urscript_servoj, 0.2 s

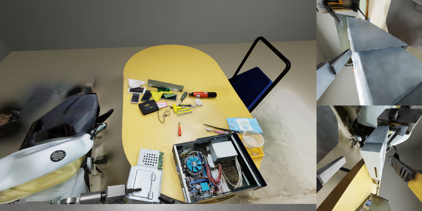R joints 98 -89 -6 35 -125 -38 -113, 188 -20 27, 48 78 -39, 21 33 92, 78. L joints -84 -73 165 -57 2 -27 90, 233 114 24, 20 -89 -41, -10 40 -91, 62. Torso joints 20. Base. Camera 84 1 867, 64 1 -77, 0 -100 -1
servoj([1.7091, -1.5593, -0.1016, 0.6085, -2.1819, -0.6629, -1.9786]) # right
rq_move(1) # right
servoj([-1.4692, -1.2678, 2.8865, -0.9931, 0.0282, -0.4694, 1.5630]) # left
rq_move(54) # left
set_torso([0.020])
set_base([0.000, 0.000, 0.0000])

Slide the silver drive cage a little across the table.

servoj([1.7120, -1.5697, -0.1057, 0.5934, -2.1822, -0.6651, -1.9711]) # right
servoj([-1.4952, -1.2633, 2.8888, -0.9631, 0.0977, -0.4945, 1.4976]) # left
rq_move(177) # left
set_base([0.000, 0.000, 0.0004])
